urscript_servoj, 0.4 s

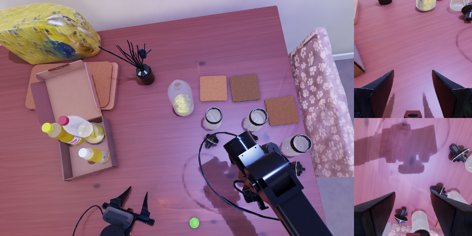R joints 31 113 117 -93 -1 104, 309 -109 185, 2 3 -100, 95 31 2, 55. L joints -25 42 7 3 -8 0, 247 221 74, 83 -21 -52, -29 -95 -8, 58. Camera 298 -5 851, 25 12 -96, 1 -99 -12
servoj([0.5437, 1.9643, 2.0471, -1.6306, -0.0190, 1.8077]) # right
rq_move(94) # right
servoj([-0.4402, 0.7323, 0.1234, 0.0487, -0.1343, -0.0071]) # left
rq_move(86) # left

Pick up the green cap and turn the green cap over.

rq_move(92) # right
servoj([-0.8380, 0.8569, 0.2698, -0.1889, -0.3626, -0.2711]) # left
rq_move(85) # left
